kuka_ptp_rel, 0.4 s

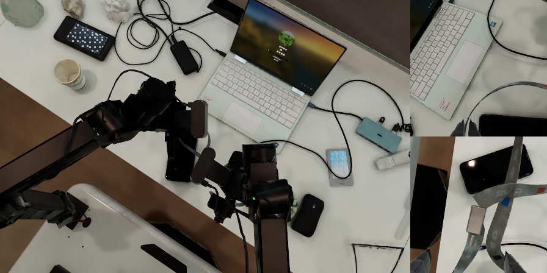R joints 36 108 116 -84 -23 -58, 288 -23 220, -6 44 -89, 100 9 -3, 59. L joints -23 90 86 -45 13 36, 377 106 222, 48 -46 -74, -83 -50 -23, 3. Camera 208 -34 1007, 19 12 -97, 53 -85 0

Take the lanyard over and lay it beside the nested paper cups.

R: PTP_REL {A1 -0.16, A2 -0.09, A3 0.30, A4 -0.35, A5 0.22, A6 -0.06}
R: GRIP(60.4)
L: PTP_REL {A1 0.31, A2 0.31, A3 0.28, A4 -0.29, A5 0.78, A6 0.52}
L: GRIP(0.0)
